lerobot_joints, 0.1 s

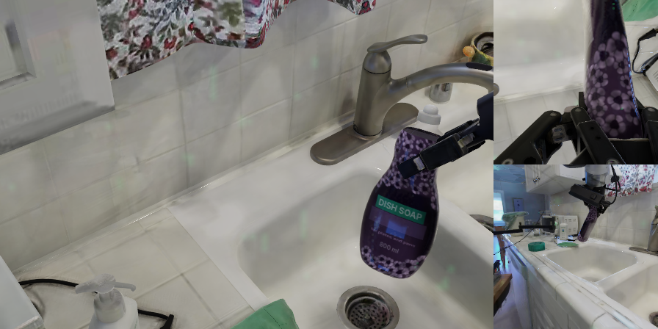R joints 9 0 -2 -125 60 130 -72, 578 196 215, 22 69 -69, -67 62 41, 42. Camera -41 519 820, 73 -11 -67, -15 -99 0
{"j1.pos": 8.7, "j2.pos": 0.0, "j3.pos": -2.4, "j4.pos": -125.4, "j5.pos": 60.3, "j6.pos": 130.0, "j7.pos": -71.5, "grip.pos": 48}

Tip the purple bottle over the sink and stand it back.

{"j1.pos": 6.8, "j2.pos": 1.8, "j3.pos": -4.1, "j4.pos": -120.1, "j5.pos": 62.4, "j6.pos": 121.2, "j7.pos": -68.6, "grip.pos": 4}
